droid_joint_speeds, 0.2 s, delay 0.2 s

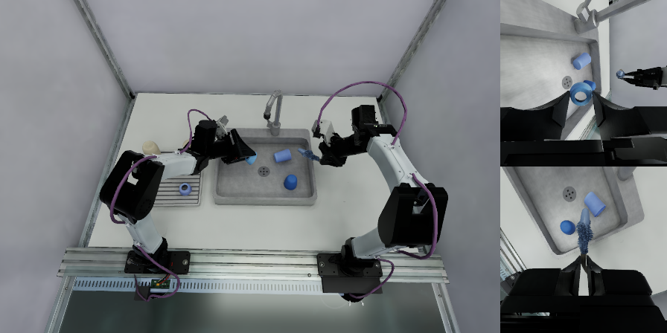R joints 0 86 68 -52 -37 -59, 315 -228 151, 27 59 -76, 91 -41 0, 11. L joints -25 100 51 19 29 -49, 356 25 115, 48 -75 -45, -13 -57 81, 47. Camera -169 15 931, 50 0 -86, 1 -100 1

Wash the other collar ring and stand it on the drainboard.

[0.24, 0.14, 0.07, 0.11, 0.02, 0.14, 1.00, -0.18, 0.16, 0.03, 0.23, 0.01, -0.26, 0.98]
